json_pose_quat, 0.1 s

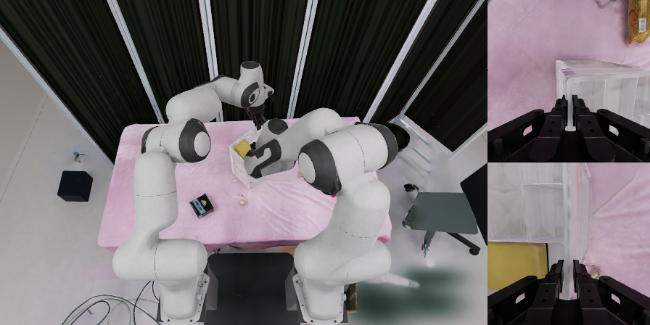R 479 -39 253, 18 17 -97, -73 -64 -25, 12. L 657 -39 269, -12 -10 -99, -74 -66 15, 6. Camera -181 -4 1350, 51 2 -86, 0 -100 -3
{"right": {"position": [0.479, -0.039, 0.253], "rotation": [0.117, -0.905, 0.407, -0.046], "gripper": 0.012}, "left": {"position": [0.657, -0.039, 0.269], "rotation": [0.069, 0.909, -0.409, -0.034], "gripper": 0.006}}

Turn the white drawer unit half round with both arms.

{"right": {"position": [0.480, -0.025, 0.255], "rotation": [0.111, -0.869, 0.479, -0.061], "gripper": 0.000}, "left": {"position": [0.656, -0.051, 0.272], "rotation": [0.066, 0.874, -0.480, -0.039], "gripper": 0.000}}
